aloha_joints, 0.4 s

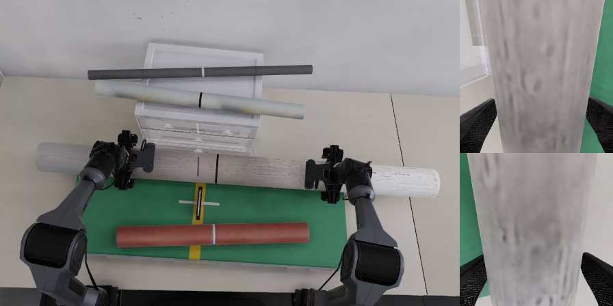R joints -1 97 -60 8 41 -102, 360 -337 107, 31 2 -95, 95 -4 31, 99. L joints -13 100 -65 2 42 80, 377 237 110, 30 -2 -96, -96 2 -30, 99. Camera -15 0 1124, 39 -5 -92, 2 -100 6
[-0.233, 1.752, -1.136, 0.031, 0.737, 1.394, 1.00, -0.024, 1.687, -1.044, 0.138, 0.707, -1.786, 1.00]

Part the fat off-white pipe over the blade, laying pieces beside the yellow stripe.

[-0.238, 1.752, -1.123, 0.055, 0.712, 1.393, 1.00, -0.016, 1.686, -1.025, 0.141, 0.685, -1.789, 1.00]
